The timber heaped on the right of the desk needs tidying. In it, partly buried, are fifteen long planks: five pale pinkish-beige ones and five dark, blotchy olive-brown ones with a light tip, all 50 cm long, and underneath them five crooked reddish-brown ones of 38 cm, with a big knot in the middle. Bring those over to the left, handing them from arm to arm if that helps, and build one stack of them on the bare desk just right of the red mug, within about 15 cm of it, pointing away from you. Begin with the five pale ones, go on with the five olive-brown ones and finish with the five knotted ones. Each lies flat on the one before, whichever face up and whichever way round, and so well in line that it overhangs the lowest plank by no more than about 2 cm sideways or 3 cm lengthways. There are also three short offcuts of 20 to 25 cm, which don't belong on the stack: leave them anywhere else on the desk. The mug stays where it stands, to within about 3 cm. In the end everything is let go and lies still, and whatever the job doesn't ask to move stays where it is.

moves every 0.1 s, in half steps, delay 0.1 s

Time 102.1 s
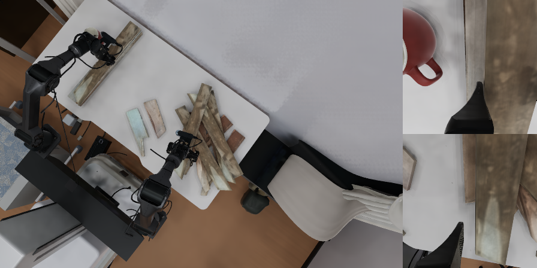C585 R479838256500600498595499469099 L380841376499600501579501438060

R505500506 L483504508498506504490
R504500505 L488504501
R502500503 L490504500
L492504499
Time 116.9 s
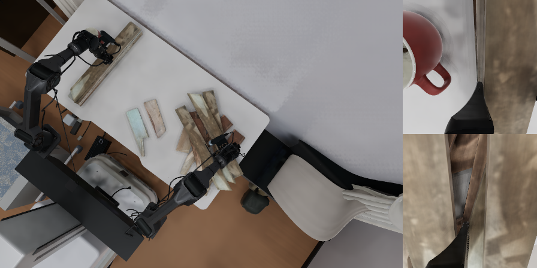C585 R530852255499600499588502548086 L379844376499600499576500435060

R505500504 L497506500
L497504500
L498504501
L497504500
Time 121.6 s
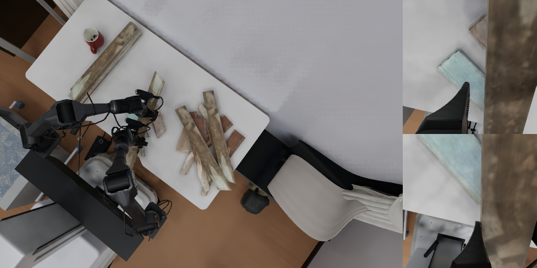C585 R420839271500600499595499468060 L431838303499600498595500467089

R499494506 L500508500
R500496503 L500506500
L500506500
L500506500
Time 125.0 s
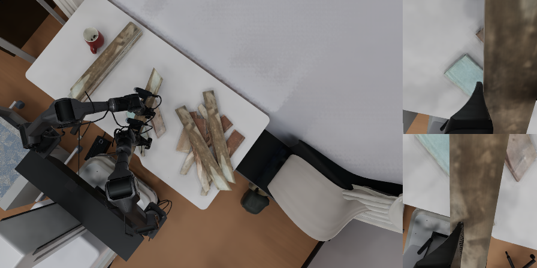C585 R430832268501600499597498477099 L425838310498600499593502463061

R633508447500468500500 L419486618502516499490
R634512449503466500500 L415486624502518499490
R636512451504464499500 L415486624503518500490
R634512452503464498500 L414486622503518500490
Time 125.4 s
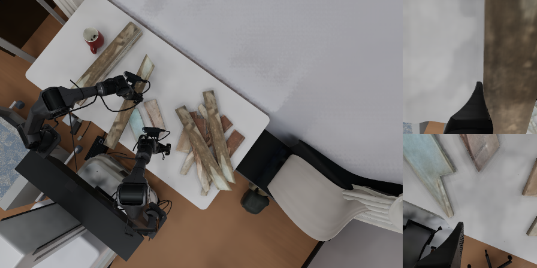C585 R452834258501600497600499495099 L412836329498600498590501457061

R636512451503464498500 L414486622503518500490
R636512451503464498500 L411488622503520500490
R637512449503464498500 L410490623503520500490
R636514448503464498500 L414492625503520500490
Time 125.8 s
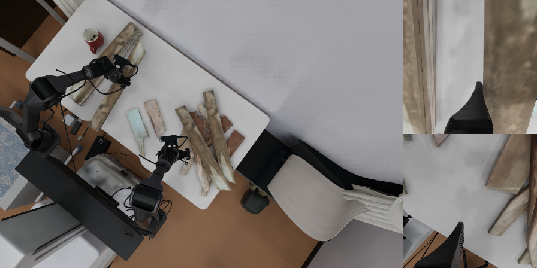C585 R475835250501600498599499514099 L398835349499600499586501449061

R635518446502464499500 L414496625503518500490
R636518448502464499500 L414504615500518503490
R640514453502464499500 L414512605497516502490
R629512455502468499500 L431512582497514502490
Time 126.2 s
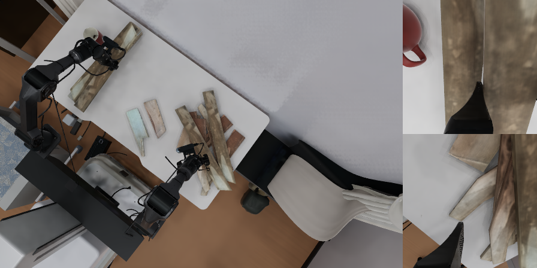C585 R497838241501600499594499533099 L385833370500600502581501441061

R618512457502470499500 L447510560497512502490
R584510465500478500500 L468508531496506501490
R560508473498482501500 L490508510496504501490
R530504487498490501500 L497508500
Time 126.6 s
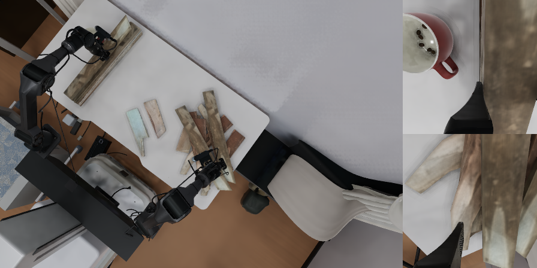C585 R513840236502600500589498546099 L378834378500600502578502438061

R512502493 L499508496
R503502498 L499506496
L499506496
L499506496
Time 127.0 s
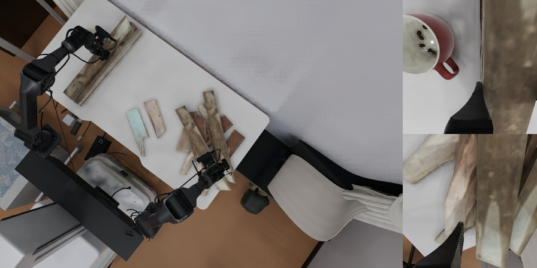C585 R515840235502600500587498548099 L378834378499600502578502437061

L500506497
L502504499
hold
hold
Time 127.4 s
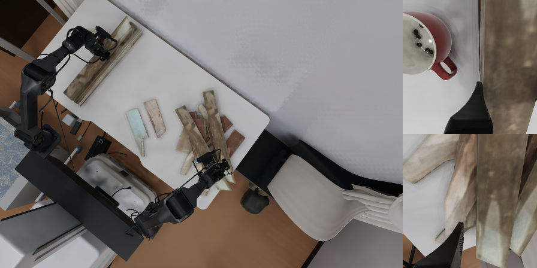C585 R515840235501600500588499548099 L378835377499600501578501437061

hold
hold
R498518501500502500489 L500516500498502501490
R500532503500502500489 L502528499
R502530503500502497493 L502528499
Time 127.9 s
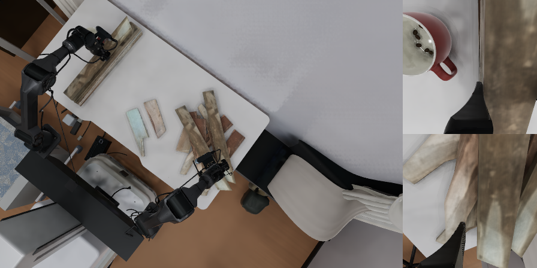C585 R514843234500600499588501548089 L378836377499600500578501437061

R505528506 L502524499498502501490
R506526508 L501520502
R503526508 L502518503
R503524508 L504516505
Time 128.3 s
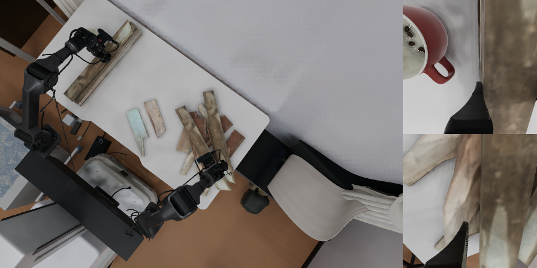C585 R514847234500600499588500548088 L377840377498600498577500437061

R503520508 L502518503
R505518506 L503518500500502503490
R506516508 L502516499
R506516508 L502514499
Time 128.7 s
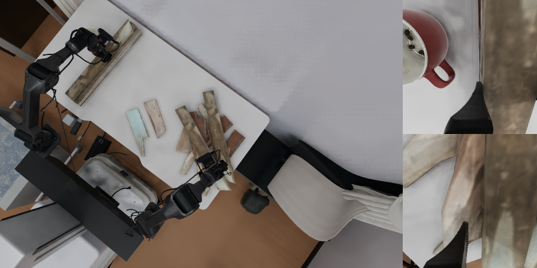C585 R514850234500600499588501547088 L378840378498600499577500437061

R504512509 L500516497
R504508509 L499514496
R506502508 L499514496
R506500508 L499516496
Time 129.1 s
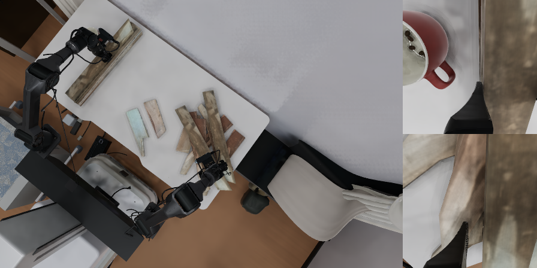C585 R514852234500600499588501547088 L378840378498600499577500437061

R504500509 L499514496
R504500509 L500514493
R502500506 L499512496
L499512496
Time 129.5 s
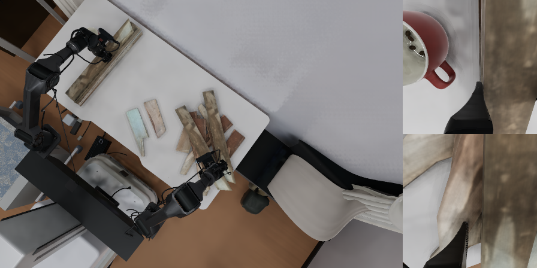C585 R515852235501600499588499547088 L378841378498600499577501437061

L499512496
L499510496
L499510496
L499510496
R499500498498500501460 L499510496497500500529
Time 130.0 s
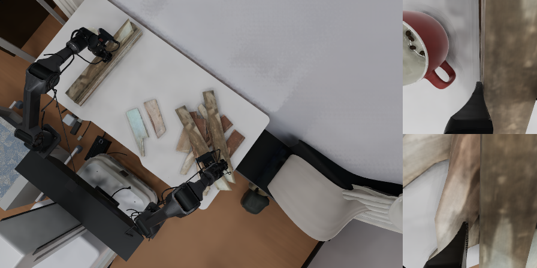C585 R515852235502600500588499547088 L378841378498600499577501437061

R499500498498500501460 L499510496497500500529
R499500498498500501460 L499510496499500498525
R500500500500498500460 L502492503503500498505
R502500499500498500460 L504480509
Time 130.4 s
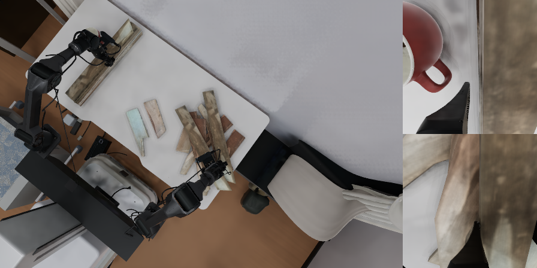C585 R515852235502600500588499547062 L377845376496600496577501436089

R502500499500498500460 L504480509
L503482508
L501480504
L500478503
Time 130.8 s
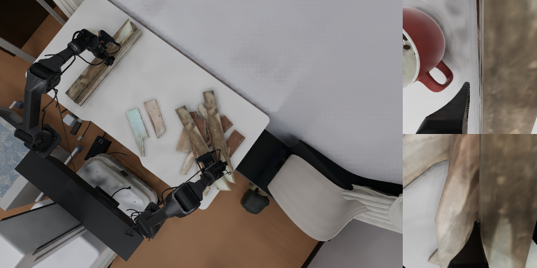C585 R515852235502600500588499547062 L378843377497600498577501436089

R501498502 L506464491500498500500
R501496502 L510452480497496500500
R500478500 L525452456497494500500
R498462501 L536458435496490501500
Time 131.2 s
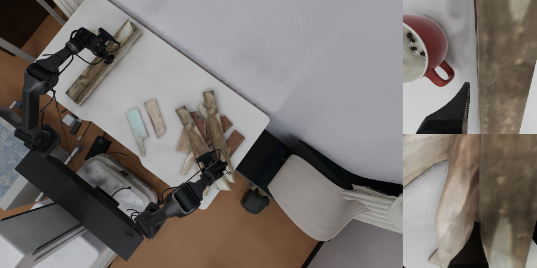C585 R515852235502600500588499547062 L380836376499600500577501436089

R482442506500504503490 L550476417496488501500
R470428513501510502490 L559490408496486501500
R432438526502520503490 L562498406497484500500
R399456536501528504490 L565500406500484500500
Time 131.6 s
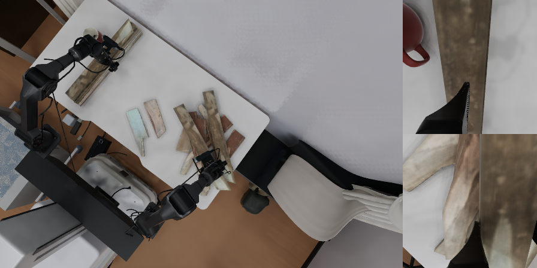C585 R511843237501600500589499545062 L389833361497600498580501440089

R371474545501534504490 L565498411500484500500
R358484551501538502490 L565498411500484500500
R356488555503542500490 L564498412500484500500
R360488560503544498490 L562498413500484500500
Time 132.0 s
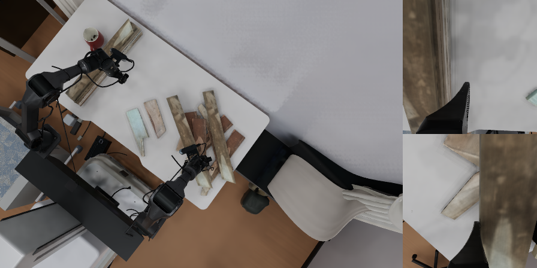C585 R488841244498600497596503530062 L400832346498600498584501446089

R363488561506544498490 L562498413502484499500
R363488561506544498490 L562496413502484499500
R361488562506542498490 L561496412500484500500
R361488562506542498490 L561496412500484500500
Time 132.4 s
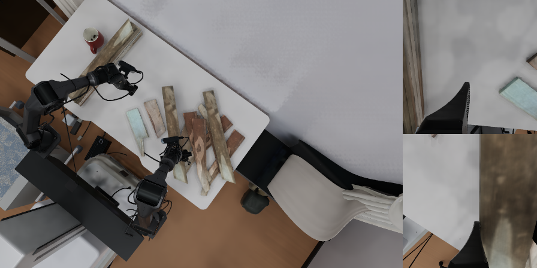C585 R465841253499600496600501509062 L411832331498600498588501452089

R361486565506542498490 L562496413500484500500
R359486566504544499490 L565496414500484500500
R360488563503544500490 L563500410498484501500
R360488560503544500490 L557506410498484504500
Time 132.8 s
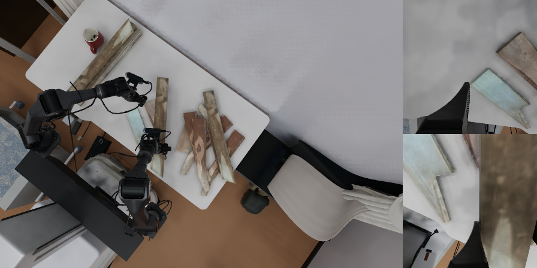C585 R441840263501600498599499488062 L423829317502600500591498459089

R375488554503538500490 L547514417498486504500
R390488547503534500490 L540518427498486504500
R425490534503526500490 L526528451499490506500
R452490523503518500490 L514538469499492506500
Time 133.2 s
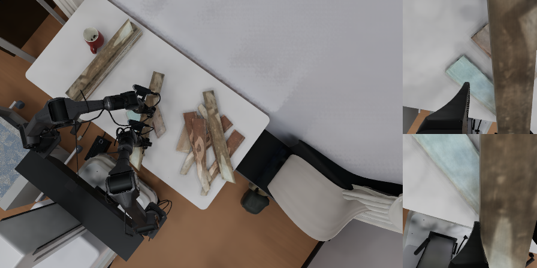C585 R422839270501600498596499472062 L431831305502600500593498464089

R481492514503512500490 L503544488499494506500
R494492509503508500490 L498546497499496506500
R499492508 L498538501
R500490510 L500530503
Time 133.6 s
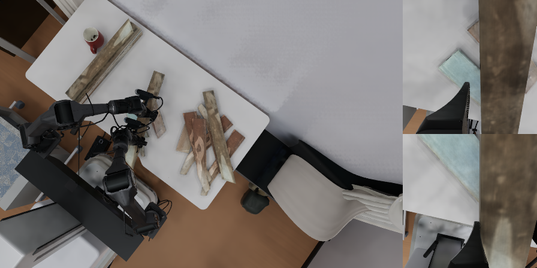C585 R420839271501600498595498468062 L431836303499600499594501465089

R500490510 L502520503
R500490510 L502514503
R500492507 L500512503
R501494504 L500510503
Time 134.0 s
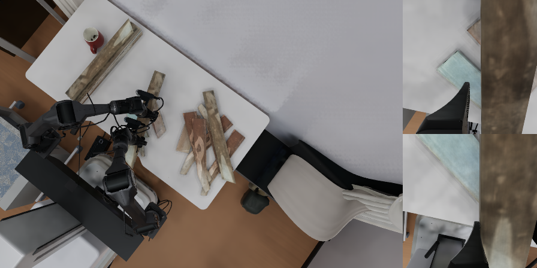C585 R419839271501600498594499467062 L431838303499600499594500465089

R501494504 L500510503
R501494504 L500508503
R500494503 L500506503
R500496503
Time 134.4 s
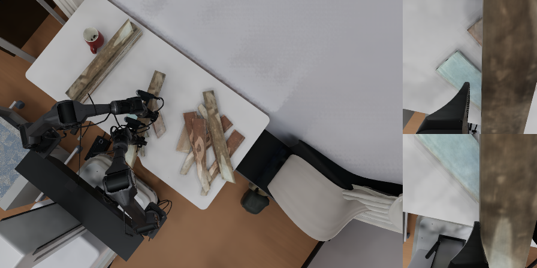C585 R419839272501600499594499467062 L431839303499600499594501466089

hold
hold
hold
L498500501500500500460
L498498501500500500460
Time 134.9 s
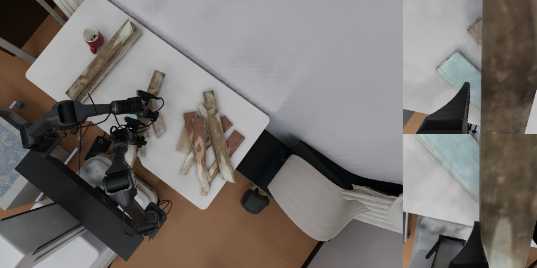C585 R419839272501600499594499467062 L431839303499600499594501466075

L498500501500500500460
L500500500500500500460
L500498500500500500460
L500498500500500500460
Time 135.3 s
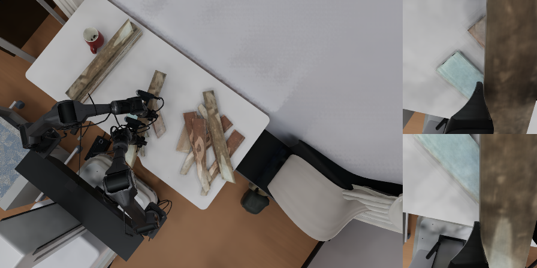C585 R420838272501600499594499466062 L431839303498600499594501466060

hold
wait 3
R500500500500498500538
R500500500500498500538
R500500500500498500532
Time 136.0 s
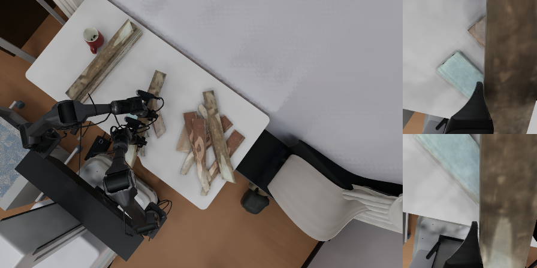C585 R420838273501600500594499466087 L431839303498600499594501466060

R501506494497500500512
R502506493
R501506494
R501506494
R499506496
R504492495 L501498502
R505478494 L500500503
R532466489499496498500 L486496521500502500490
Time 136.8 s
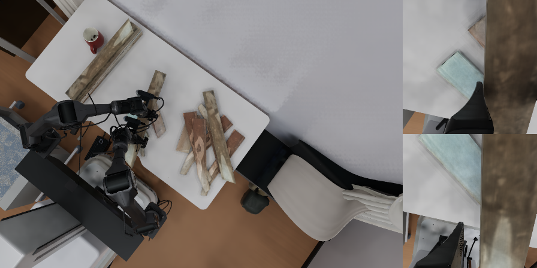C585 R420837272501600500594499467099 L431839303498600499594501466060

R555456484499492498500 L473492538502504499490
R598472474499486498500 L448486571502510499490
R626492465496482498500 L433478600502514499490
R644510459497480500500 L420472620503518498490
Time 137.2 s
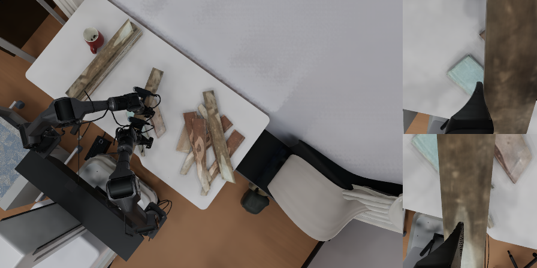C585 R432832269501600499596498473099 L424839311497600498593502464060

R650516463500478500500 L413468628503520498490
R650516467503476500500 L411468627503520498490
R650516467503476500500 L411468627502522499490
R650516467503476500500 L411472627502522499490
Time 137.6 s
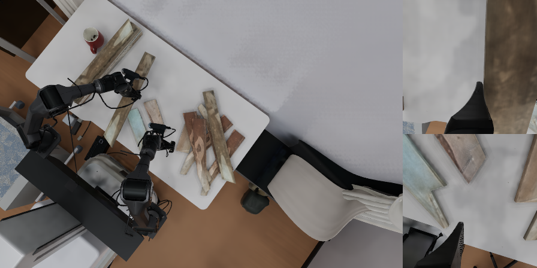C585 R458835263501600498599499485099 L410834332498600498590501456060

R649518465502476499500 L409474626503522500490
R648520464500476500500 L409478626503522500490
R649522465500476500500 L409478626503520500490
R653520470503476500500 L409484626503520500490
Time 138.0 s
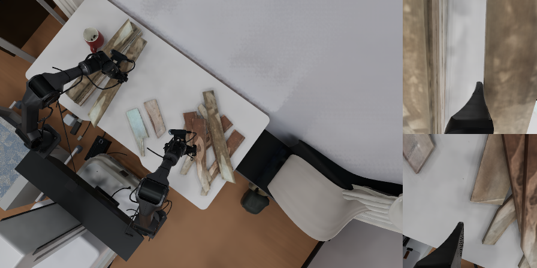C585 R483838258501600498600499498099 L395831354500600500585500447060

R652518469502476499500 L407496623501520502490
R650518467500476500500 L419504601498520504490
R648518464498476501500 L431506582497518502490
R636516465498478501500 L454504549497512502490
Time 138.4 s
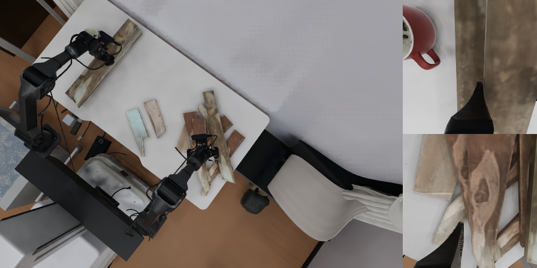C585 R509841253502600500599498512099 L381831374499600501580501440060

R628516467498480501500 L476502525496508501490
R594512475500484503500 L494500505497506500490
R566508481498488504500
R530504490498494504500 L504500495
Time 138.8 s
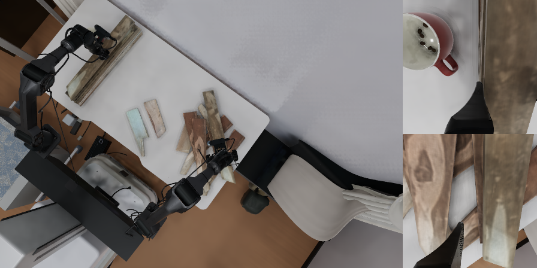C585 R527843249502600500598498521099 L378831377499600501578501438060

R509504496 L504500495
L504500495
L502500496
hold
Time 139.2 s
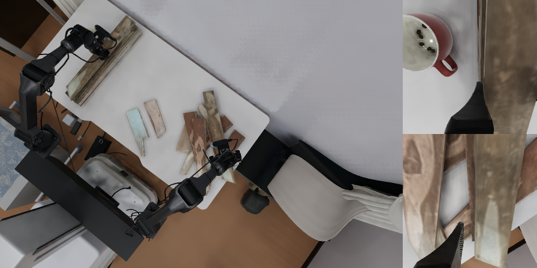C585 R529844248501600499597499523099 L378831377500600501578501437060

hold
hold
hold
hold
